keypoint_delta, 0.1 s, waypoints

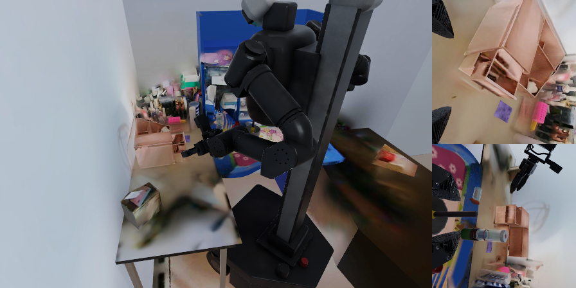R 254 618 1197, -88 28 -39, -40 0 92, 45. L -121 681 907, -54 59 60, 75 2 66, 92. Camera 795, 0 58 81, 100 0 0

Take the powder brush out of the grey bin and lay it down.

R498506498497498505501497496
